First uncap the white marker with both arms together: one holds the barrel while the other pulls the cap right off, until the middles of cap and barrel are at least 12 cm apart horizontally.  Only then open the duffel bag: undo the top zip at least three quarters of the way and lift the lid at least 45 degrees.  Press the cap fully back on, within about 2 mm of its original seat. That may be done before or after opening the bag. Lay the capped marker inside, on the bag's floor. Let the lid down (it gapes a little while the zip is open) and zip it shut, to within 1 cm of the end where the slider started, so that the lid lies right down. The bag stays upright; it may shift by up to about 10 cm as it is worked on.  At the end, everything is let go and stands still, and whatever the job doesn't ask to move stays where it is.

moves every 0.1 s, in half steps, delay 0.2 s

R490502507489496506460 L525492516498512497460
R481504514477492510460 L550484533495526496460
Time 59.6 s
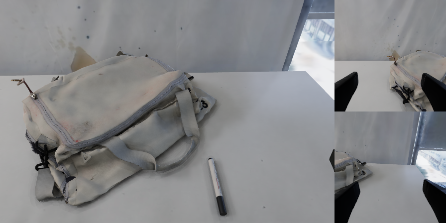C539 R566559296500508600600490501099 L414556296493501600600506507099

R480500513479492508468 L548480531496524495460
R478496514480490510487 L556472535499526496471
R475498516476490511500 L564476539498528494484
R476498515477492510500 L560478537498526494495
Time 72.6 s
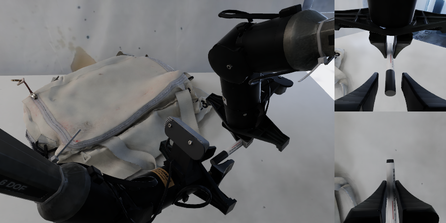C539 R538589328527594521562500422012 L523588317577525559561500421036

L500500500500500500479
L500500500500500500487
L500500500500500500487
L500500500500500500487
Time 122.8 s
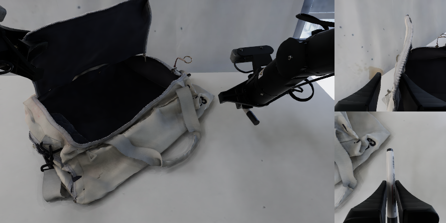C539 R542588361487582556598500522012 L433546357532521592582543462029

R414452499500482500490
R417458500500482500490
R413472500497482500490
R410488503497482500490
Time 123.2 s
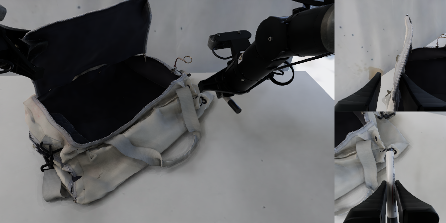C539 R528580361481581556595500532012 L433546358532520592582543462029

R411498502496484498490
R410504503497484500490
R408504504497484500490
R408504504499484498490
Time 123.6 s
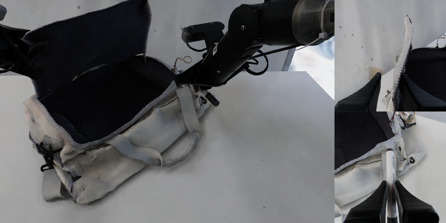C539 R514577362476581554591500541012 L433546358532520592582543462029

R407504502499484498490
R407504502499484498490
R407504502497484500490
R407504502497484500490
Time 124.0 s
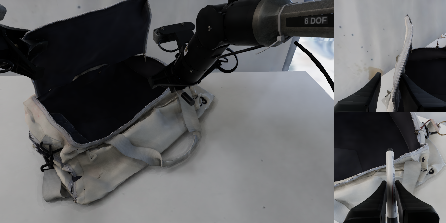C539 R500577363471581551587500549012 L433546358532520592582543462029

R408504501499482498490
R413504500499484498490
R435504496498488497490
R446504495496490498490
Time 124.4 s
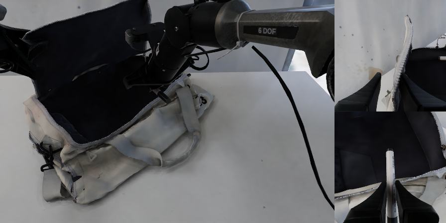C539 R486578365467581549582500557012 L433546358532520592582543462029

R451504494497490500490
R455502496497492500490
R456502495497492500490
R462502493497492500490
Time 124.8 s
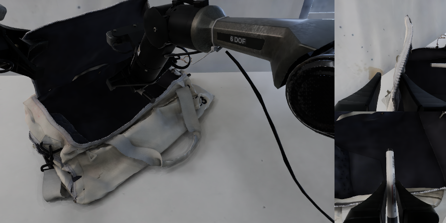C539 R477579366465581547579499561012 L433546358532520592582543462029

R467502492497494500490
R468502491497494500490
R471502492
R471502492497494500490
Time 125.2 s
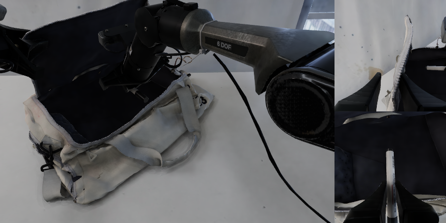C539 R473579367464581546578499563012 L433546358532520592582543462029

R473500490
R478500491
R483500490
R487502490
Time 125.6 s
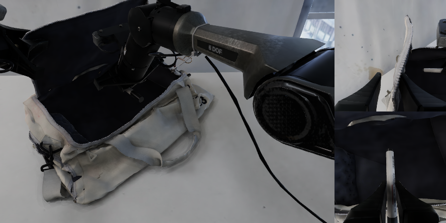C539 R470579367463581545577499564012 L433546358532520592582543462029

R488502491
R488502491
R488500491
R488500491
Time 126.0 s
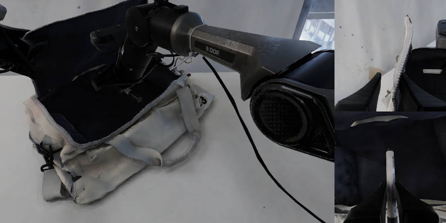C539 R469579366463581544576499565012 L433546358532520592582543462029

R490500490
R490500490
R490502490
R488502491
R488502491
R490500490
R471522502
R454542515
R450550517
R454566512
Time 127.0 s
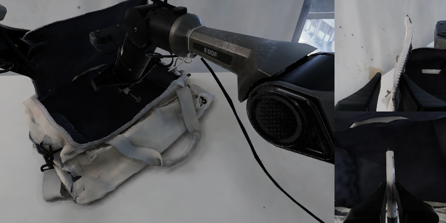C539 R468580368462581545576499565012 L433546358532520592582543462029

R459572508
R469556506
R480562500
R486568498
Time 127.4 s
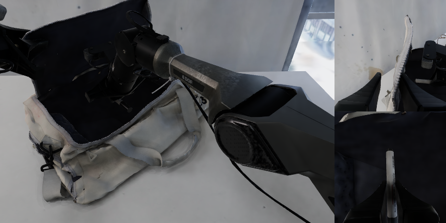C539 R461592371462582543576500566012 L433546358532520592582543462029

R487558500
R489564498
R490570497
R491568494
